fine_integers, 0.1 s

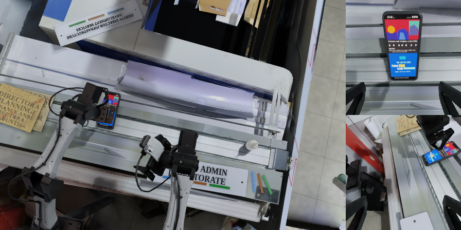R 351 -84 256, 1 82 -57, 94 -20 -28, 98. L 488 143 122, 19 0 -98, -1 -100 0, 97. Camera 328 -194 1223, 19 4 -98, 20 -98 0
35130,-8399,25626,-18561,-12897,-6859,9820,48817,14271,12167,31246,-207,3074,9698

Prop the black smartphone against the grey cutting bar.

35143,-8388,25607,-18586,-12879,-6841,9778,48743,14216,11704,31230,-204,2999,9800
